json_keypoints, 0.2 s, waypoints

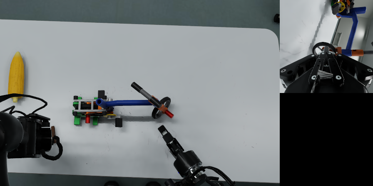R 340 -98 64, 80 52 -29, 14 31 94, 0. L 325 359 20, 18 42 -89, 98 -1 20, 11. Camera 158 -27 1044, 30 0 -95, 1 -100 0
{"right": {"points": [243.4, -160.6, 99.1, 338.5, -101.5, 54.9, 341.3, -95.2, 73.6]}, "left": {"points": [303.5, 308.6, 126.4, 340.9, 358.5, 22.7, 310.0, 358.9, 16.6]}}

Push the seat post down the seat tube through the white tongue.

{"right": {"points": [243.3, -160.5, 99.1, 338.5, -101.5, 54.9, 341.3, -95.2, 73.6]}, "left": {"points": [303.6, 308.6, 126.5, 335.2, 358.7, 21.6, 315.6, 358.9, 17.7]}}
